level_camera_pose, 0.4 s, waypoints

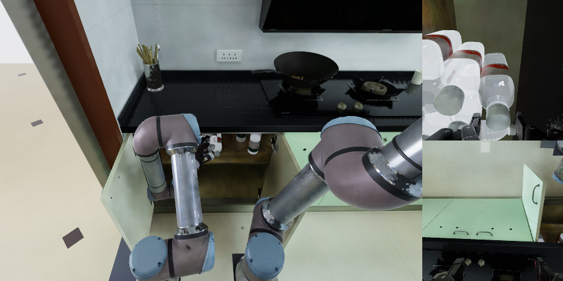R 539 186 411, 10 87 49, -99 10 3, 88. L -12 762 871, 41 -4 91, 0 -100 -5, 48. Camera 583, 1 66 75, 100 -1 0
R635546353510587549401510503088 L497690468541496591500400495048

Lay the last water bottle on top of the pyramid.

L497690448541495591500400495085
